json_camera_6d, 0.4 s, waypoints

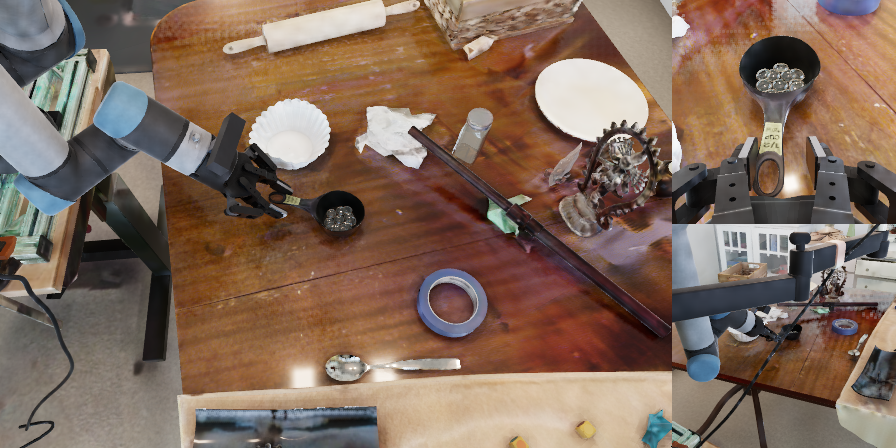R -98 -42 802, 73 43 53, -18 87 -45, 36. Camera 738, 0 -46 -89
{"arm": {"position": [-0.098, -0.042, 0.802], "rotation": [0.654, -0.233, -0.720, -0.183, 0.875, -0.449], "gripper": 0.036}}

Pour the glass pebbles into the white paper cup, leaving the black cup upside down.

{"arm": {"position": [-0.098, -0.041, 0.803], "rotation": [0.654, -0.232, -0.720, -0.183, 0.875, -0.449], "gripper": 0.033}}
